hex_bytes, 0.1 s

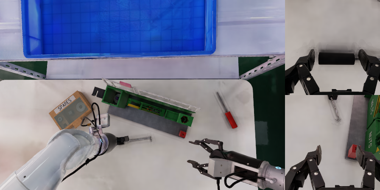R 95 747 -132, -74 66 11, 10 -5 99, 61. L -210 860 -108, 2 100 -7, 98 0 18, 77. Camera 870, -11 99 11, 99 11 0

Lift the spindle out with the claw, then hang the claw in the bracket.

7D37DF7F28137F38315848008008008097FA80328C
